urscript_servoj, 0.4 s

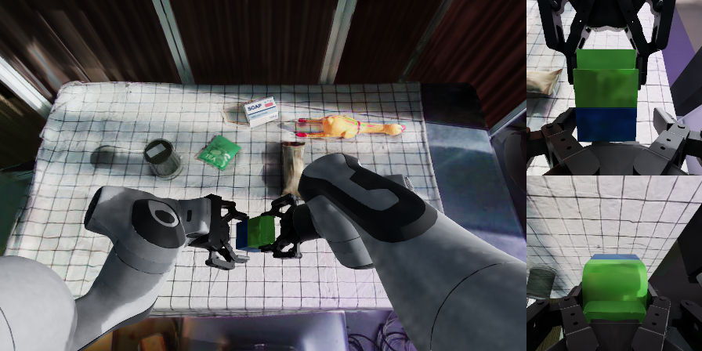R joints 5 0 12 -149 73 131 -2, 385 0 163, -6 74 -67, -100 -7 0, 60. L joints -32 -6 17 -156 -75 139 90, 373 44 153, 5 -69 -72, -100 -8 0, 85. Camera 208 -19 858, 42 4 -91, 5 -100 -2
servoj([0.0840, -0.0061, 0.2080, -2.5974, 1.2821, 2.2812, -0.0387]) # right
rq_move(76) # right
servoj([-0.5523, -0.1112, 0.2889, -2.7264, -1.3030, 2.4284, 1.5660]) # left
rq_move(0) # left

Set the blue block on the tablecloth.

rq_move(196) # right
servoj([-0.5710, -0.0243, 0.2716, -2.6794, -1.3554, 2.4527, 1.5968]) # left
